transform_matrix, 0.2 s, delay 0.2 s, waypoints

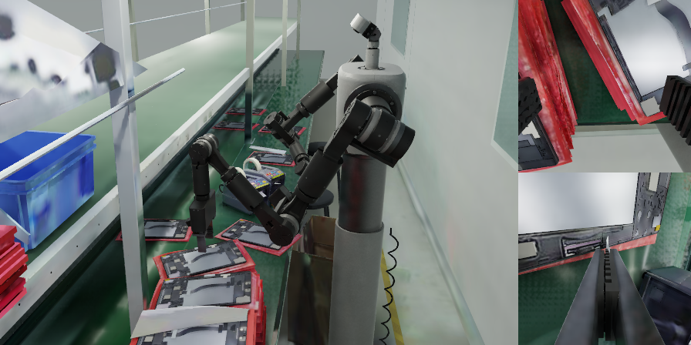R 346 -105 39, 64 -21 -74, 70 -23 68, 0. L 480 426 207, -3 -1 -100, -1 -100 1, 80. Camera 125 1767 930, 13 -93 -34, -99 -14 0
right matrix: 0.316 0.697 0.644 0.346 0.949 -0.235 -0.212 -0.105 0.004 0.678 -0.735 0.039; gripper: 0.000
left matrix: 1.000 -0.006 -0.031 0.480 -0.007 -1.000 -0.013 0.426 -0.031 0.013 -0.999 0.207; gripper: 0.080

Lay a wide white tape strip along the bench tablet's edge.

right matrix: 0.325 0.690 0.646 0.346 0.946 -0.236 -0.224 -0.104 -0.002 0.684 -0.730 0.037; gripper: 0.009
left matrix: 1.000 -0.007 -0.030 0.480 -0.007 -1.000 -0.012 0.425 -0.030 0.013 -0.999 0.207
